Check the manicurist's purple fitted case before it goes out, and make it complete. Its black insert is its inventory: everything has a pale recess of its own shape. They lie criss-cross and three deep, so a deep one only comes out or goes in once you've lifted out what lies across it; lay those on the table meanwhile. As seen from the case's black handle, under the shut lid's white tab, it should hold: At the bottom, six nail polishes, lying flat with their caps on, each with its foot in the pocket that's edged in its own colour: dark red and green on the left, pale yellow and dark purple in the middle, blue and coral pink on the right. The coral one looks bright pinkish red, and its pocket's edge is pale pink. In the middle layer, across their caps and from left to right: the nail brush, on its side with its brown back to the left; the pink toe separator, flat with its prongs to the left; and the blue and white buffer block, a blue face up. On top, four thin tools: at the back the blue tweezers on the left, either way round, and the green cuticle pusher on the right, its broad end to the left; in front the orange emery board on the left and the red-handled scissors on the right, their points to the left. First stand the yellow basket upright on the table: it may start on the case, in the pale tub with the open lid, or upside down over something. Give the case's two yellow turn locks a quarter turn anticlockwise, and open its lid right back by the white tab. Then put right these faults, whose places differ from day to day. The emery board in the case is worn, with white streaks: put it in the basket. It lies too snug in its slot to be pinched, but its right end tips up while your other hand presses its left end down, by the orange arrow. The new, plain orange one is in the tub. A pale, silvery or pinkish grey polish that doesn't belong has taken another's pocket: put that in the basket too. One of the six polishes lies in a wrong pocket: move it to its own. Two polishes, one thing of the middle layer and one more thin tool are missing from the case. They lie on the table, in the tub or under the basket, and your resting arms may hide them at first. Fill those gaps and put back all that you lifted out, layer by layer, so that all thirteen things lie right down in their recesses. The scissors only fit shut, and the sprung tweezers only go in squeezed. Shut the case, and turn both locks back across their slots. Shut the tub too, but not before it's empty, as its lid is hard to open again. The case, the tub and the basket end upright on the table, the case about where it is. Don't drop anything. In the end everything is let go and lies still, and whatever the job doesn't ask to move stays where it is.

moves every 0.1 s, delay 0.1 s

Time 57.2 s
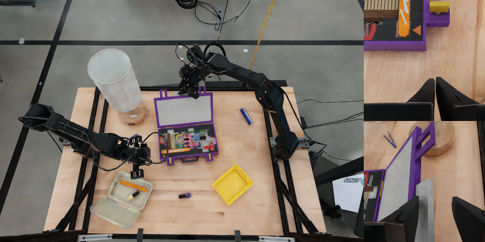C566 R495728391432571482489515598030 L460748313545589506513500401000

R500506504498500500500
R499505505498500500500
R499505504498500500500
R499504503
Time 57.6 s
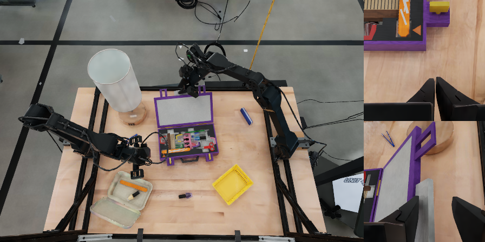C566 R494730392432570480489517598030 L460748313545589506513500401000

R500504503498500499500
R500504503
R500502502
hold
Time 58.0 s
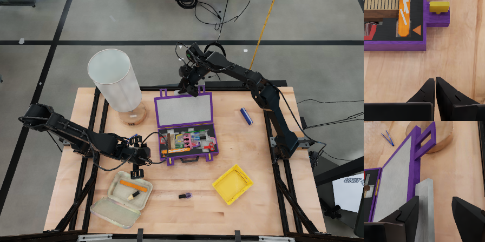C566 R494731393432570479489519598030 L460748313545589506513500401000

hold
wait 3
R509492503 L504501502
R517484505 L508503506
R514475496501500499513 L509504507
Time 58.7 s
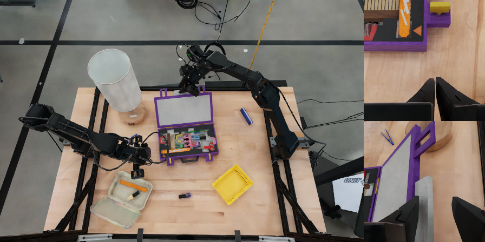C566 R498728395432571479490519598030 L461748314545589506513500401000

R506470484502500498513 L508503506
R502468477503500497508 L507503505
R503477473503500497488 L507502505
R504486467503500497487 L507502505
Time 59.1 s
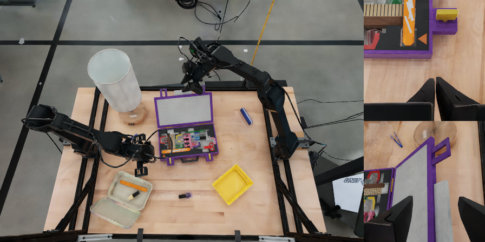C566 R499717387435574481490516598038 L464750316545589506513500401000

R503492467502500497491 L506503505
R503496467502500497500 L506503505
R504499465502500497500 L507503505
R504501463502500497500 L507502505
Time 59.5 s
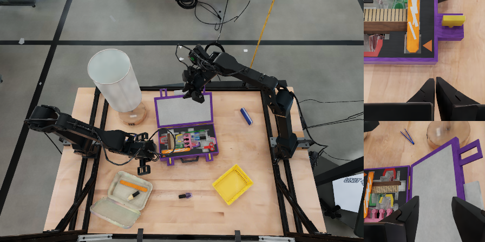C566 R500715374438577484490513599030 L467751318545589506513500401000

R502501475 L504501503
R502501476501500498500 L504502504
R504500470502500498500 L505503504
R504501462503499497500 L506503505
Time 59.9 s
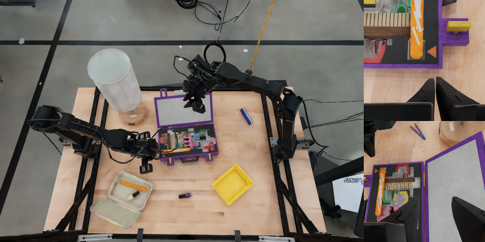C566 R501715362441580485490511599030 L469752320545589506513500401000

R503501476 L504501503
R503500477501500498500 L504501504
R504501470501500497500 L506502504
R503500461502499497500 L507503505
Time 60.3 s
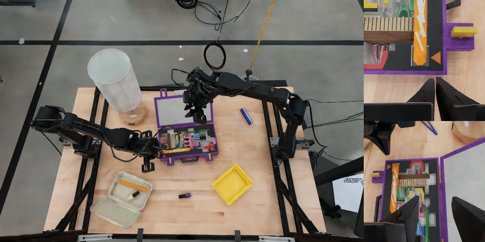C566 R503715350444582487490509599030 L471752321545589506513500401000

R502500476 L505502503
R503504478502500498500 L503501502
R503509472502500497500 L503501502
R503510469502500497500 L503501503
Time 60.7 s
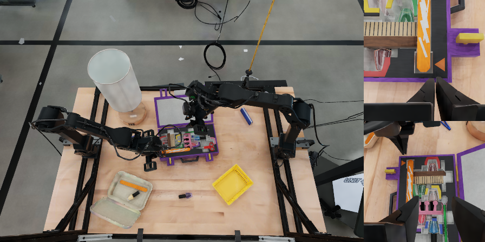C566 R504717339447584489489506599030 L472753322545589506513500401000

R502519478502500497500 L503501503
R501529485503500497500 L504501503
R501531488502500497500 L504501503
R501532490502500497500 L503502503
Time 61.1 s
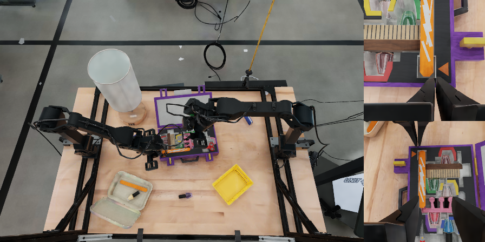C566 R504727332451587492489503599030 L474754323545589506513500401000

R500534492502500497500 L503502503
R500535493502500497500 L503501502
R500524495 L502500501
R500518496501500498500 L501501501
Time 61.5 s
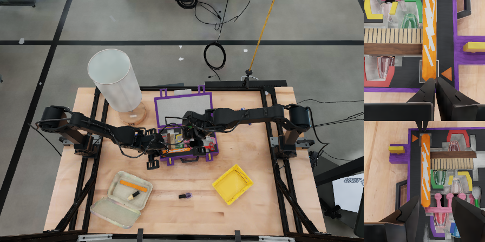C566 R505739329454589494489501599030 L475754324545589506513500401000

R500517496 L501501502
R500518496501500498500 L502501501
R500515497 L502500501
R500511498501500499500
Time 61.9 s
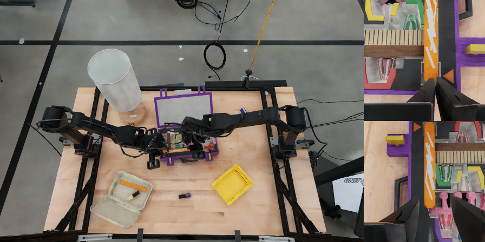C566 R505745328456590495489501599030 L475754325545589506513500401000

R500509498 L501501501
R500507498
R500506498501500499500
R500505499
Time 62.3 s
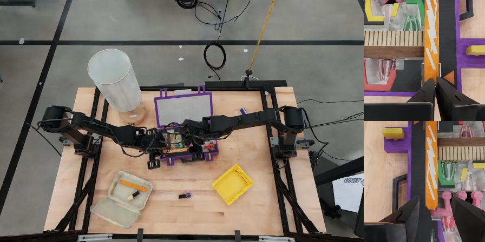C566 R505748327457590495489500599030 L476755325545589506513500401000

R500505499 L501500500
R500505499
R500505498 L501500501
R500502499
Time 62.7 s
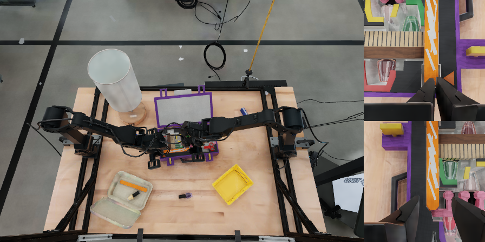C566 R505750327457590496489499599030 L476755325545589506513500401000

hold
hold
hold
R499503499 L500501501500501499500
R497505499 L501503501
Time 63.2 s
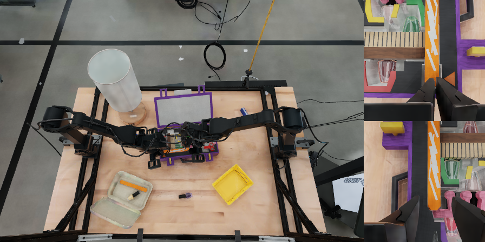C566 R505751327457590496489499599030 L476755325545589505513500401000

R496506500 L501504501501501499500
R497506500 L500504501
R498503500 L500502501
R499502500 L500503501
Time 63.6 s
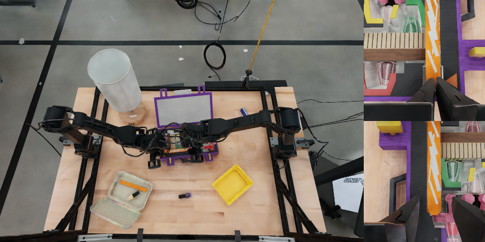C566 R503753327457590496489499599030 L476756325546589505512500401000

R500504500 L500505500
R500504500 L500506500
R500503500 L499503500
R500501500500500499470
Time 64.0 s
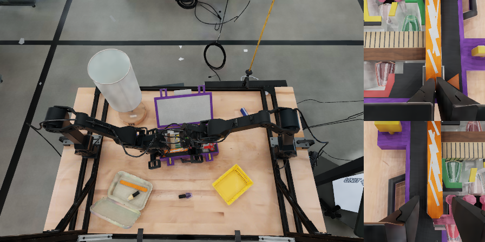C566 R503754327457590496489499599030 L476757325546589505512500401000

R500500500500500499470
R499499500500500500483
R500500500500500500485
R500500500500500500485
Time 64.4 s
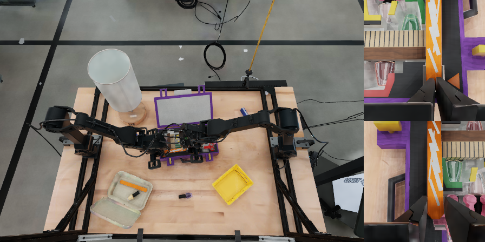C566 R503754327458591496489500599015 L476757325546589505512500401000

R500500500500500500485
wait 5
R500489500
R500478500
R508470496500499499490
R515468491501498499490
R518470489501498498490
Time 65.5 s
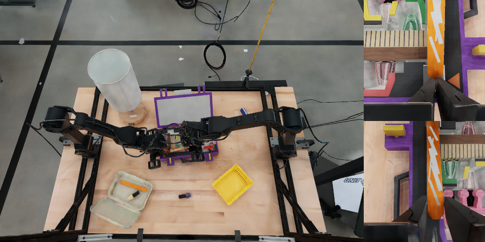C566 R507744325460592496488499599016 L476757325546589506512500401000

R523479487501498498490
R529488485500499497490
R528494485500499497490
R529498484500498497490 L500496500
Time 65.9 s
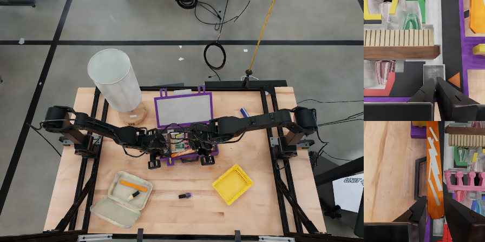C566 R516738319463593495485500599016 L476758325546589506512500401000

R531500483501498498490 L500493500
R533501482501498497490 L500489500
R532501483501499497490 L511488509499500503516
R532501483500498497490 L522488517499500507516
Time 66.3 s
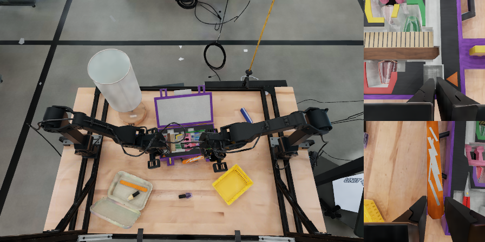C566 R529737312467594495482499598016 L477754326544589506512500401003

R533501482500498497490 L528488522499501509513
R533500482500498498490 L528493521499501509500
R533501482500498498490 L528497522499500509500
R532501482501498497490 L529498522499500510500
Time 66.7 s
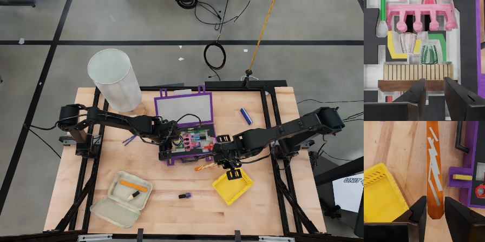C566 R542738305470595494479499598016 L489752335532595504512500401016

R532501482501498497490 L529498523499500510500
R533501483500499497490 L528498523499500509500
R531501484500499497490 L525498520499500508500
R520500490 L517498513500500506500
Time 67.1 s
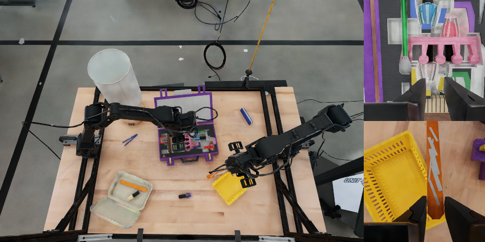C566 R555738298474596495477499597016 L500751344519598502512500401016

R515502492500499499490 L514501510500500505500
R515503492 L514503510500500504500
R515503492500499498490 L513502511499500504500
R512502494 L510501509500501503500
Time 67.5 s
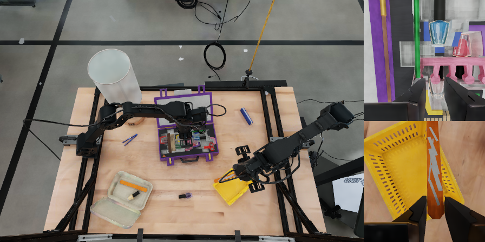C566 R560738294475597494476500597016 L505752347513599502512500401016

R510502495 L508502506500500503500
R508503495 L507501505
R506502497500499499490 L506501505500500502500
R506502498 L505501504
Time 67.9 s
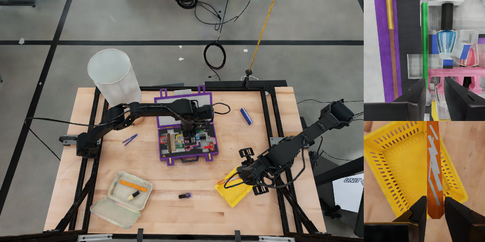C566 R563739292476597495476499597015 L508753349509600501512500401016

R506501498 L504500503
R505502498 L504500503500500501500
R505501497 L504500504
R504501498 L503500503500500501500
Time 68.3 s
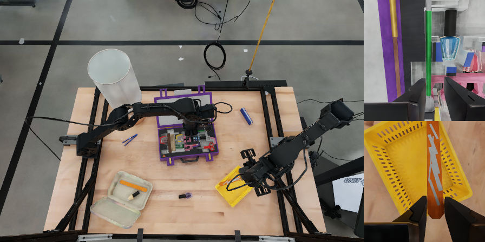C566 R566740292477597494475500597015 L509754350507600501512500401016

R502500499 L503500502
hold
hold
hold
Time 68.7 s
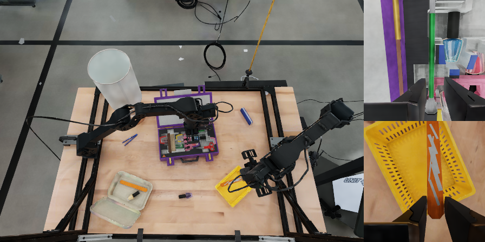C566 R566740291477597494475500597015 L510754351507600501512500401016

hold
R502506494501499500490
R506512488501497499490
R505520491
R501523498
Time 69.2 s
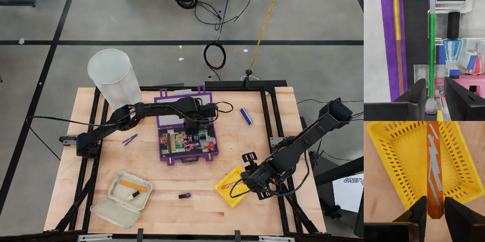C566 R567744288478597494473499596015 L510754351507600501512500401016

R500521500
R500512500
R500510500
R501511500
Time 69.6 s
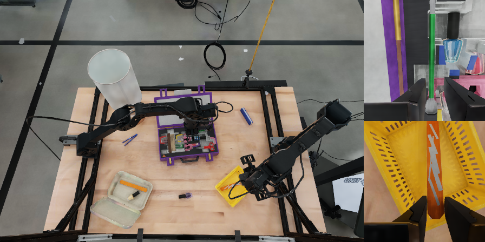C566 R567750289478597494473499596015 L510754351507600501512500401016

R501511499
R501509499
R500507500
R500506500
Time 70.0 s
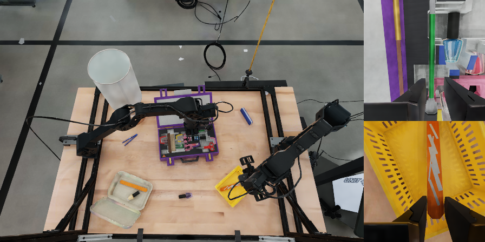C566 R567753288477597494472499596015 L510754351507600501512500401016

R501507501
R502507501
R502507500
R501505500
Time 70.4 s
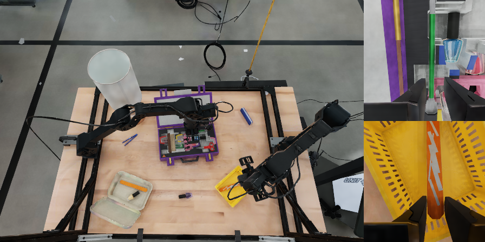C566 R567755288477597494472499596016 L510754351507600501512500401016

R501503501
R501502501
hold
R502501500
R501501500
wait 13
L500504501
L500506501
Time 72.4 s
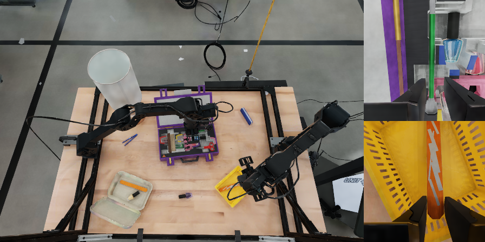C566 R567756288478597494472499596015 L510754351507600501512500401016

L500507501
L501506500499500501500
L500505500
L500505500
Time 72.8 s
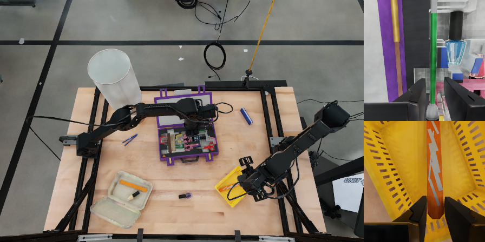C566 R567756288478597494472499596015 L510757351506600501512500401016

L500506500
L501504500
hold
hold
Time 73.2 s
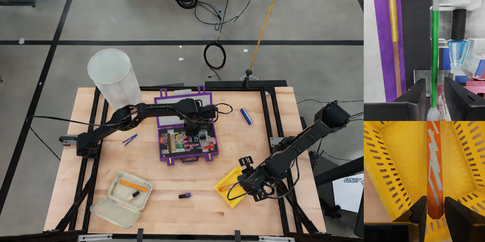C566 R567756288478597494472499596015 L510758351506600501512500401016

hold
hold
R500500500500500500514 L500500500500500500484
R500500500500500500505 L500500500500500500484
L500500500500500500494
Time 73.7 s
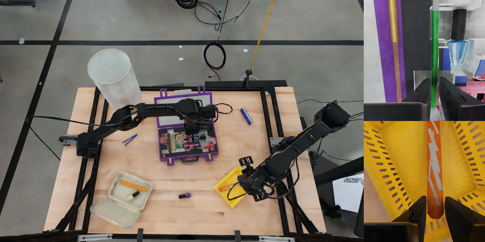C566 R567756289478597495472499596023 L510758351506600501512500401005

hold
hold
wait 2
R500490500 L500493500
R500480500 L499487500
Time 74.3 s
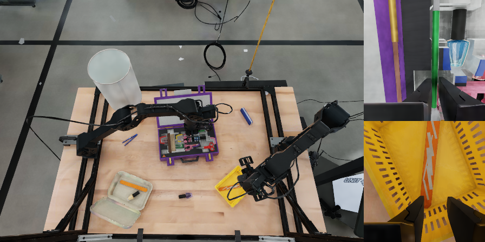C566 R567755288478597495472499596020 L510758351506600501512500401005

R496483504 L498476494
R492492509 L498469487500500498496
R489497511 L497466483500500497496
R493498507 L498478489
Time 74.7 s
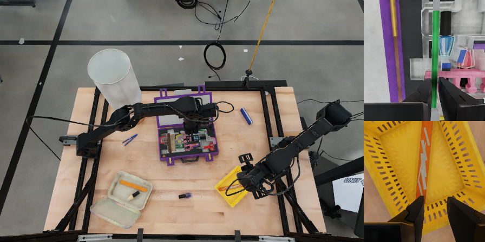C566 R565750291478597495473499596020 L510747347508600501511500401005

R495499505 L497484484
R495499505 L496484475
R494498506 L495484471
R494498505 L496490470
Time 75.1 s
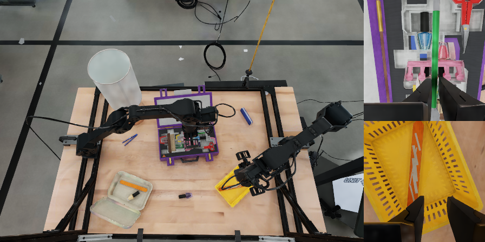C566 R563750294478597494473499596020 L508740338509600500512499401005

R495499505 L495497468500500502496
R494498505 L494501463499500503496
R497499504 L496500476
R497499504 L496500476
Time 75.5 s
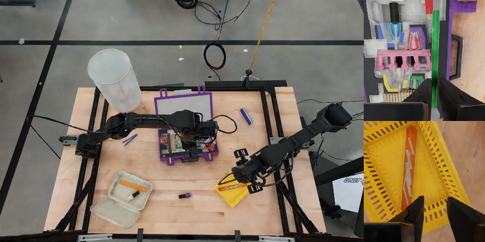C566 R561749296478597494473499596020 L506739326506600500512500401005

R496499504 L495501470
R494499506 L495501462
R496499504 L497501476
R496499504 L497509480
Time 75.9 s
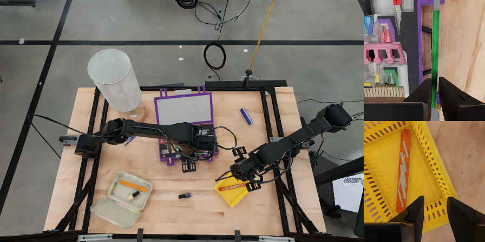C566 R559749298478597494473499596020 L504739315506600500512500401005

R495499505500500501500 L497517476
R494498506 L497518475
R495498505 L499523483
R495498505 L500531490
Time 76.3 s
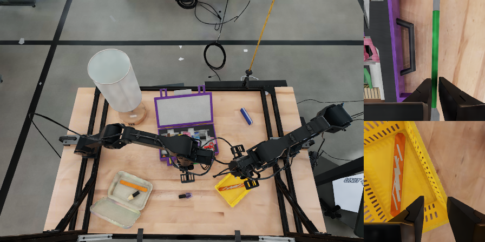C566 R557748299477597494473499596020 L503746307506600501512500401005

R494498505 L500534490
R496499503 L499522493
R497500503 L500518496
R498500503 L500518496
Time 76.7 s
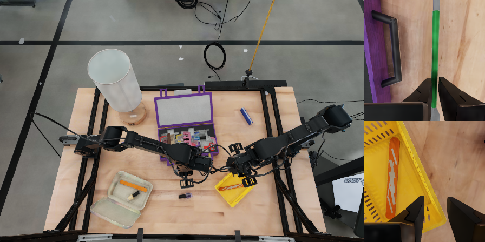C566 R556748301478597494473499596020 L503758304506600501512500401005

R498500503 L499519496
R497499502 L499515496
R498499501 L500511497
R499499501 L500509498
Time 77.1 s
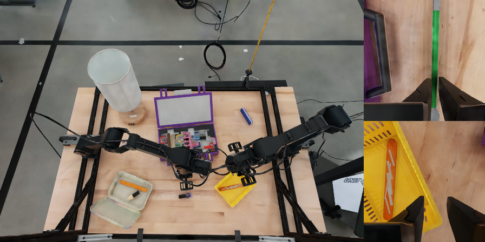C566 R555748302478597494473500596020 L503763302506600501512500401005

R499500501 L500507498
R499500501 L500507499
L500506499
R499500501 L500505499
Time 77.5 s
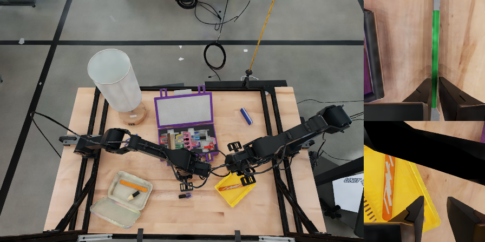C566 R555748302478597494473500596020 L503765302506600501512500401005

L499505499
R499499501 L499505499
L499504500
hold
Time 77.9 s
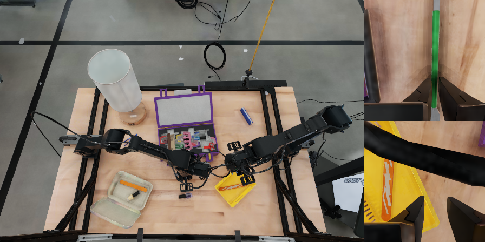C566 R554748303478597494473500596020 L502767301506600501512500401005

hold
hold
L500501500500500500516
L500500500500500500516
L500500500500500500512
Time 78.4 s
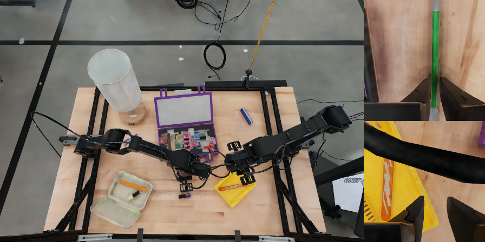C566 R554748303478597494473500596020 L502767301506600501512501401018

hold
hold
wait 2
L500494500
L499487500
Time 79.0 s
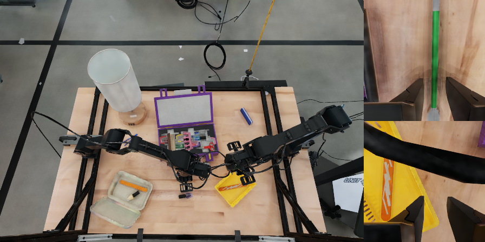C566 R554748303478597494473500596020 L502767301506600501512501401019

R492495507500501499500 L490479498500506502520
R485491514501503497500 L482475495500512503520
R481488518501503496500 L477474494501516503513
R482489517501503496500 L477475493501516503500
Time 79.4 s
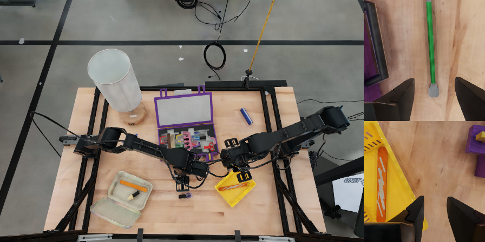C566 R549744308481598496476500597020 L496756300503600501496501400039

R480493519501503496500 L478474494500516503500
R479498519501503496500 L477474494500516504500
R479500520501503496500 L486484496501533502500
R479499520501503496500 L496495498502550500500
